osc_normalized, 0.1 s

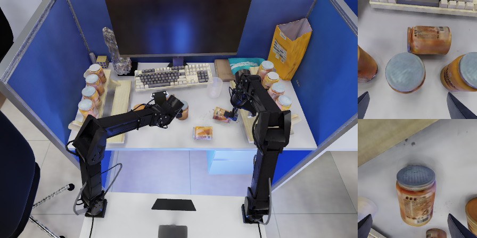R 448 -247 97, 20 14 -97, -93 34 -14, 87. L 406 69 114, 70 13 -70, 23 -97 5, 87. Camera -181 -23 925, 56 2 -83, 4 -100 1

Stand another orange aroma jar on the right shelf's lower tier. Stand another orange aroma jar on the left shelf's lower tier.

[0.000, 0.000, 0.000, 0.000, 0.000, 0.000, -1.00, 0.001, 0.001, -0.002, 0.000, 0.000, 0.000, -1.00]
